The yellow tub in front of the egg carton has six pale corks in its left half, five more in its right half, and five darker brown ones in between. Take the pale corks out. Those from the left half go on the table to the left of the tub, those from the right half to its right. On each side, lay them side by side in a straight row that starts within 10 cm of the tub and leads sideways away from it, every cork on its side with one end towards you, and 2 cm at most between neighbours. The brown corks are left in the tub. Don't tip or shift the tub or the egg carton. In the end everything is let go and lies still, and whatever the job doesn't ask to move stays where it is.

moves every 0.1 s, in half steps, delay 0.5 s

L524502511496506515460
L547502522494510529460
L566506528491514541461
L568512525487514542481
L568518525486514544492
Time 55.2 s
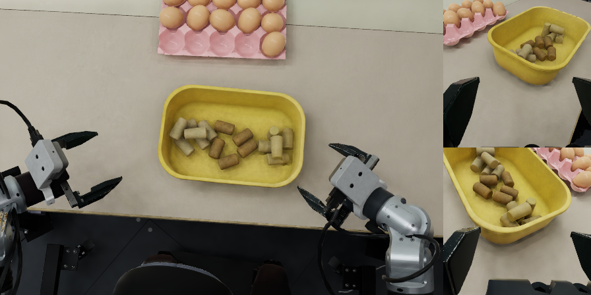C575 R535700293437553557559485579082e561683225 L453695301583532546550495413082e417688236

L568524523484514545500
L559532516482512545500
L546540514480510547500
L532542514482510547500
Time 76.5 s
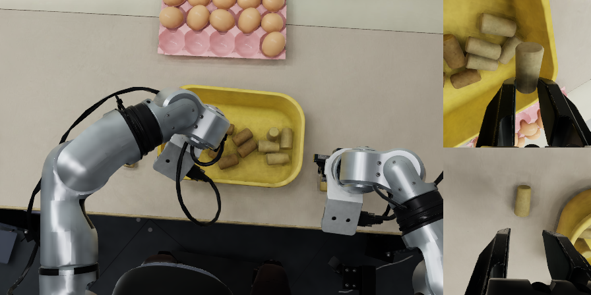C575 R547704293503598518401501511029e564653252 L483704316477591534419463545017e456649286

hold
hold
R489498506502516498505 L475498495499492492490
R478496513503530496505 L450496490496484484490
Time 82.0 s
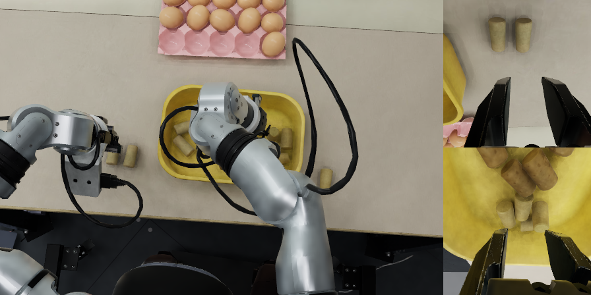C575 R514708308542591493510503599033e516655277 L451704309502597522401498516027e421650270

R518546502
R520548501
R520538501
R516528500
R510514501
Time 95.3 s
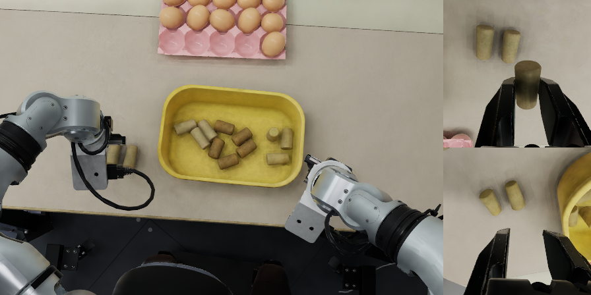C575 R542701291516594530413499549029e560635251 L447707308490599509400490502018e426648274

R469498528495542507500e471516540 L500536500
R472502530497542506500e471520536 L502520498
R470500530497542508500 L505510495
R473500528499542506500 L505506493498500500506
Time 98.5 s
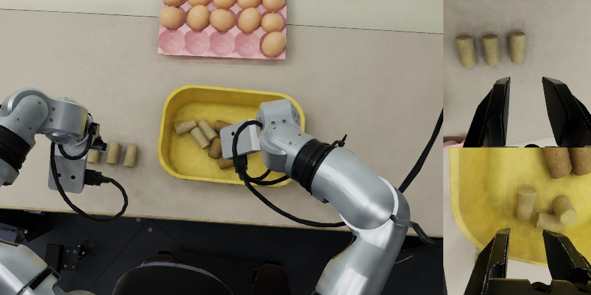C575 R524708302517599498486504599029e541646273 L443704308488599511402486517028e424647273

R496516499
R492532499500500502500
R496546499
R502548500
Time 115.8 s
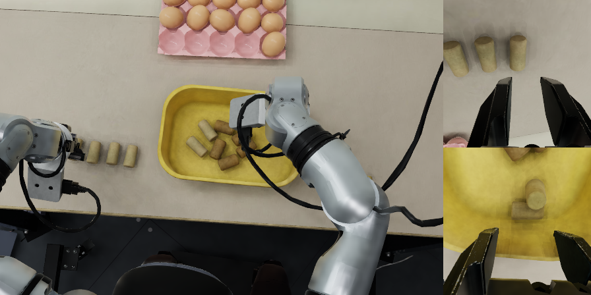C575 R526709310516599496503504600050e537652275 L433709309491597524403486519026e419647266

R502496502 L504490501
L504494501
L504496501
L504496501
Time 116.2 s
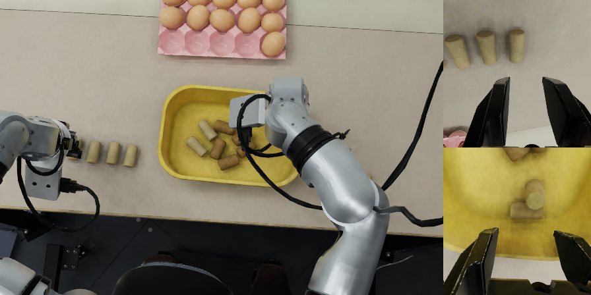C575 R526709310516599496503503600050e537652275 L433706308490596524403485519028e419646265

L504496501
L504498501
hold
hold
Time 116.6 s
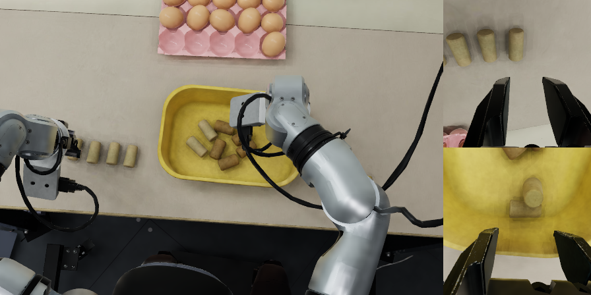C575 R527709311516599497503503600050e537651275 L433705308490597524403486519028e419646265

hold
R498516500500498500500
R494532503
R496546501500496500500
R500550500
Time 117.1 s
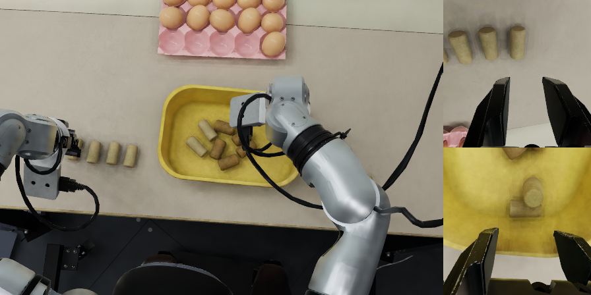C575 R527709311516599497503503600050e537652275 L434705309491597525403486519028e419646265

R506548501
R506548501
R506540501
R506532501
R504520501
R502512500
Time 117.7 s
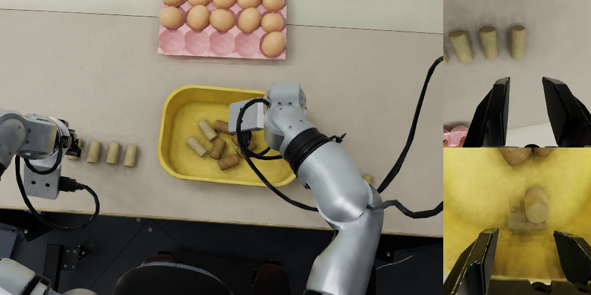C575 R526716310515599497502503600050e536656275 L434705309491596525403486519028e419646265

R502506498
R502506498
R502506498498498498479
R502504498498498498479
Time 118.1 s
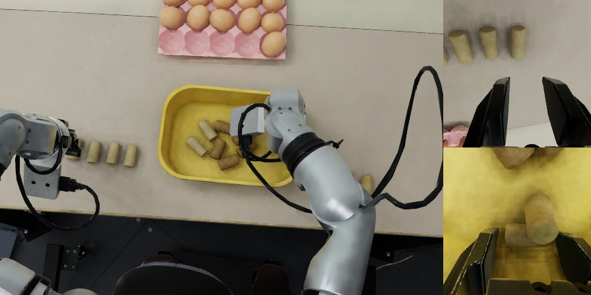C575 R527722311515599497501503600050e535660275 L434704309491596525403486519028e419646265

R500502498498498498487
R499500496498498498492
R497484496500500498492
R494468497500500500492
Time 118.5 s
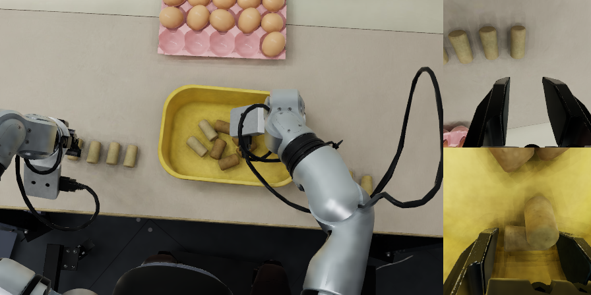C575 R527722311515599498501502600042e535660275 L434705309491596525403486519028e419646265

R490438501
R488420502
R486416500
R485424496
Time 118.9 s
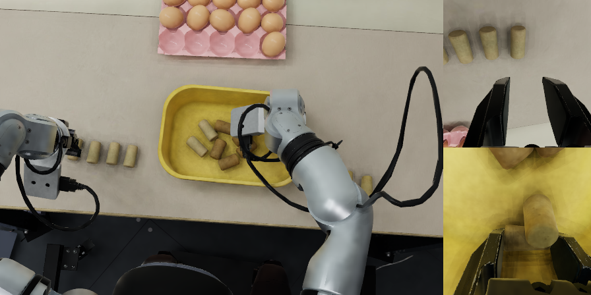C575 R527722311516599497500503600038e535659275 L434705309491596525403486519028e419646265

R489454495
R492478497
R496494499
R496494501
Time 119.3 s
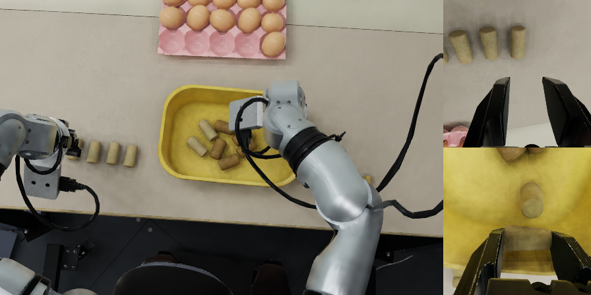C575 R526711312518598499500501600038e536654275 L434705309491596525403486519028e419646265

R496494503
R496494503
R496496503
R498496502
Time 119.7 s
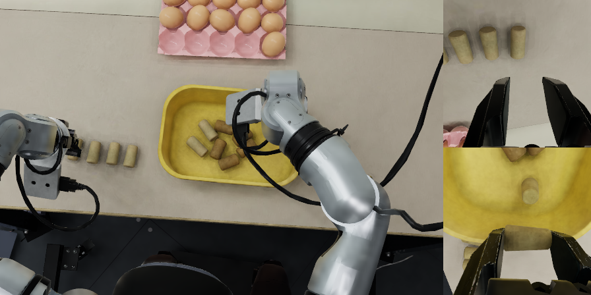C575 R525704311518598498500502600038e537649275 L434705309491597525403486519028e419646265

hold
hold
hold
hold
R522500487498502502490 L522496501500492498500
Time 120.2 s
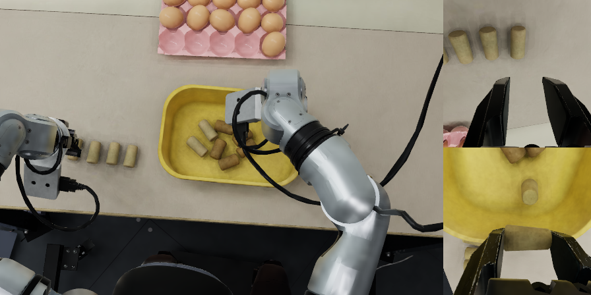C575 R525704311517599497500502600038e537648275 L434705309491597525403486519028e419646265

R545498476499504504490 L543492502497484496500
R564500463499504506490 L555492501495480495500
R563506457497502506490 L553492501495478493500
R550506463497500504490 L540494501497482494500
R550510465499498504490 L543494502497482494500
R558512462499498506490 L545494502497482496500
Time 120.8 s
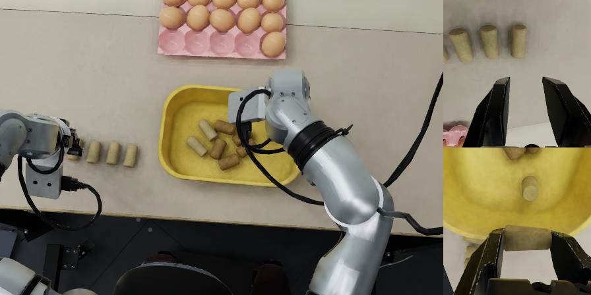C575 R529703310515599497503502600037e540647273 L437704309490597524402487515028e419645266

R556512464 L541492503497482496500
R552514465497498504490 L539492503497482496500
R556520464497500504490 L543494502497482494500
R556518466 L539494503497484496500
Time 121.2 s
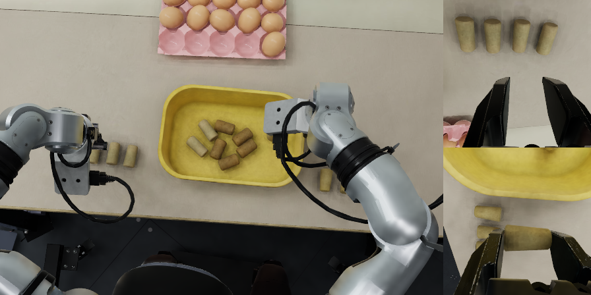C575 R539702305513599496506503600037e550646267 L444703309491597521401489506028e422645269

R554524467499500504490 L541494503499482496500
R558530466499500504490 L545494504499480496500
R556530468499502504490 L541492505499482494500
R549542473499502504490 L543492506499482494500
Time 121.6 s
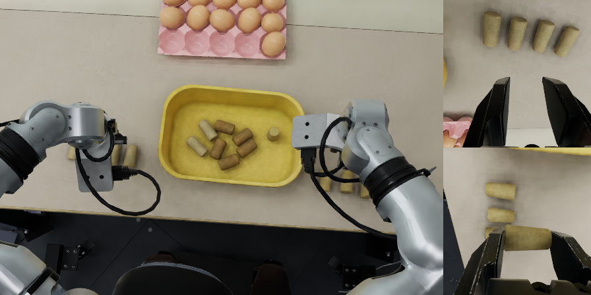C575 R551704298509600495509504600037e558645260 L452703310491598518400491495028e425644273

R545554474499502506490 L545492506499480494500
R539552477 L541492509499482496500
R524550487 L543494508499480494500
R511554492 L549496508497478494500e531510518
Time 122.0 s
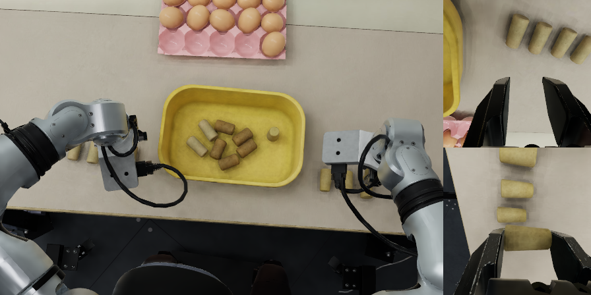C575 R560707293506600495510505599037e562646255 L458703310490598516401492487028e429644276

R503550494 L555500507497474494500
R501538494 L558500508499472492500
R501522494 L550498512499472492500
R499514492 L544502510499472492500
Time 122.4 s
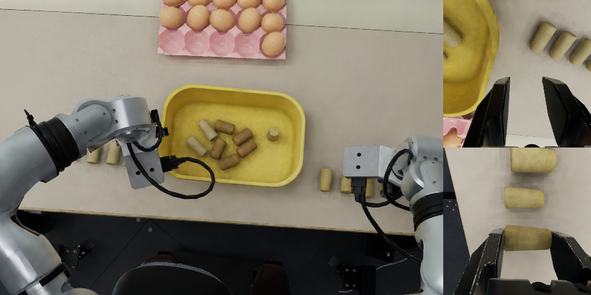C575 R568714289504600494511505599037e564650252 L466703310491599513403494478028e434644279

R499508492 L536502509497472494500
R499508492 L531502508497472494500
R499508492498502500514 L523502507497472494500
R499506492498502500511 L519504508499472492500
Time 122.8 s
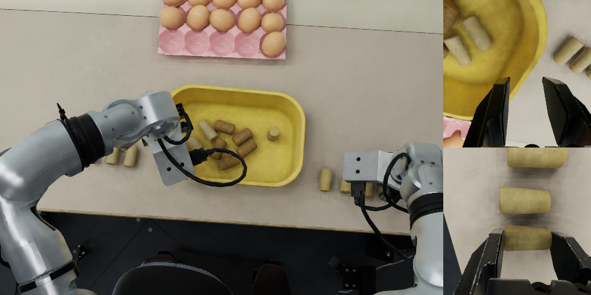C575 R568721289503600495510504599037e563653254 L477704310492599509407496464028e441647283

R499504492498500500508 L517504508499474492500
R499500494 L517504508499474492500
R501484496 L515504508499474494500
R502468498 L511504507497474494500
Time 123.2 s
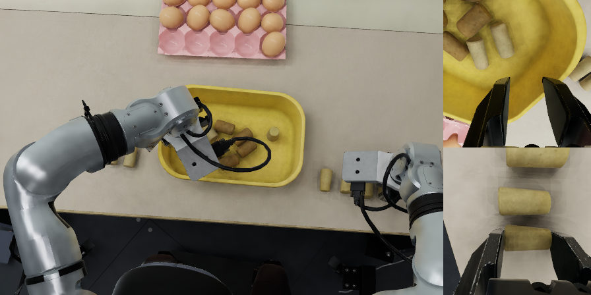C575 R569721289503600495511504599040e563654254 L482706311494600505413497450028e446648284

R502450498 L509504507499482496500
R500446498 L505500507501490496500
R500450498e508484483 L505498507
R498460500e506492487 L503498508
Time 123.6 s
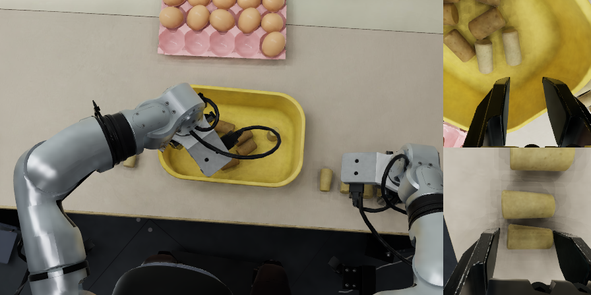C575 R568722288503600495510505599047e563653253 L484708311496600502420498440028e448650285

R499468504 L503498508
R501472504 L503496508
R501476504 L503494506
R501476504 L501494506
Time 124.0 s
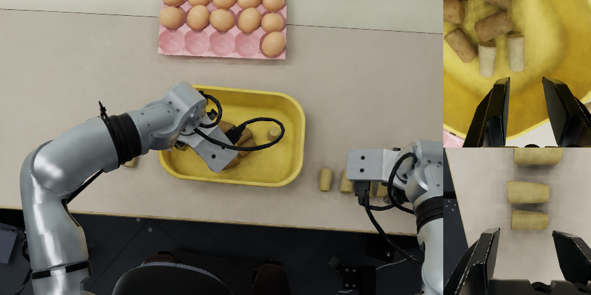C575 R568714288503600494511505599047e564649251 L485710311497600500426498433028e449651285

R503478504 L503494506
R502478502 L503494506
R502478502 L501494504
R500482502 L501494504
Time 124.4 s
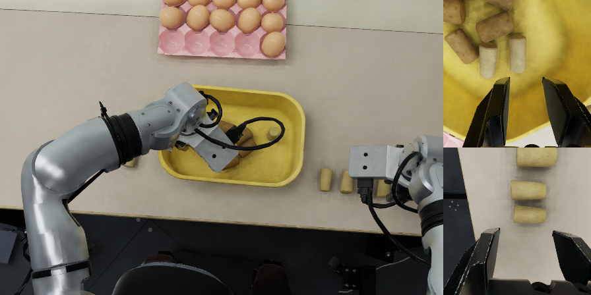C575 R568709288502600494511506599047e565648250 L486710311498600500427499432028e449652286

R501488504 L501494504
R501494504 L501496504
R503494504
R503494504
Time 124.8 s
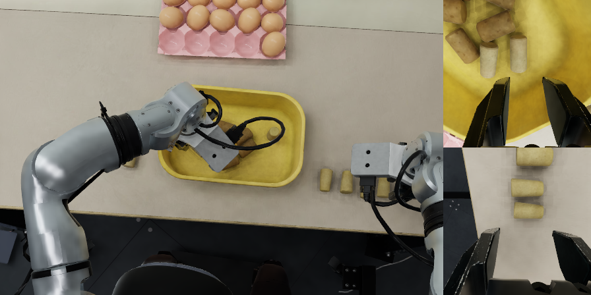C575 R568706288502600494511506599047e565647249 L486710311498600500427499432028e449652286

R503494504
R503496504
hold
hold
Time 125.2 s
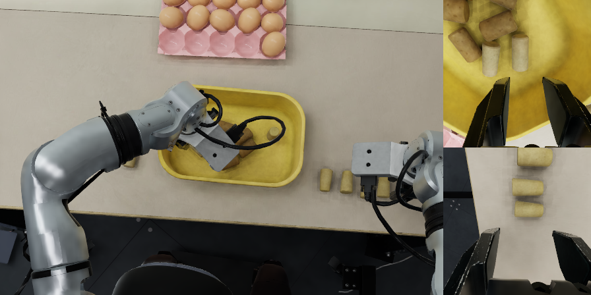C575 R568705288502600494511506599047e565646249 L486710312498600501427499432028e449651285

hold
hold
L506514497
L509530493
L509544493
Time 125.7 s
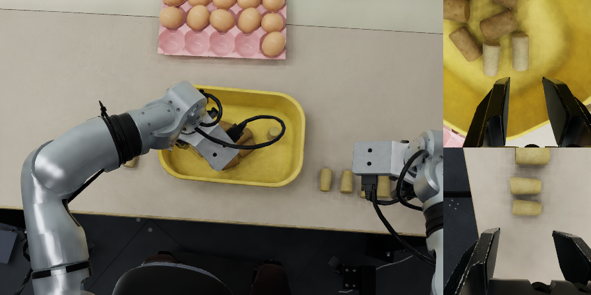C575 R568704288503600494511505599047e565646249 L486710312498600501427500432028e449652286

L505552493
L500554498
L496552501
L496544501
L496536499
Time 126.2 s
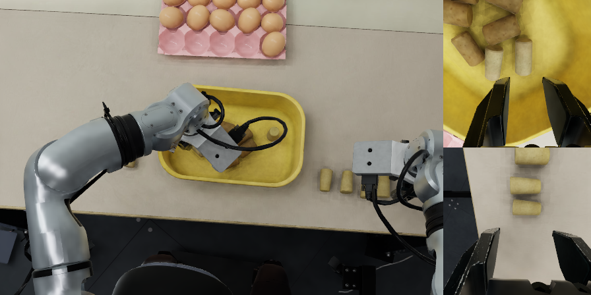C575 R568704288503600495511505599047e565646249 L487712311499600501427500432028e450653286

L498522498
L497514496
L497508496500502502482
L497506496500502502482
